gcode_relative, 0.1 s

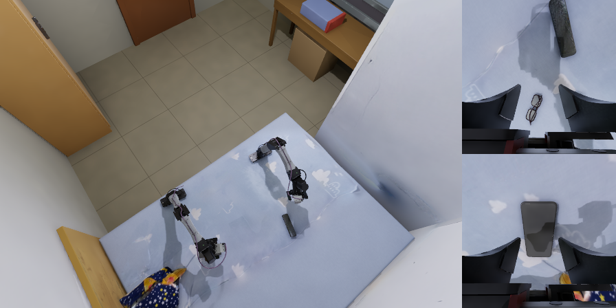R 489 -318 49, 12 35 -93, 93 -36 -1, 87. L 488 405 121, 65 -20 -73, -43 -89 -14, 86. Camera 731 -286 2039, -38 21 -90, 48 88 0

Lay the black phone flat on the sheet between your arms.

T1 G91 G1 X0.0 Y0.0 Z0.0 A0.0 B0.0 C0.0 S86.8
T2 G91 G1 X-11.2 Y16.0 Z-0.2 A2.6 B5.7 C-2.4 S86.8
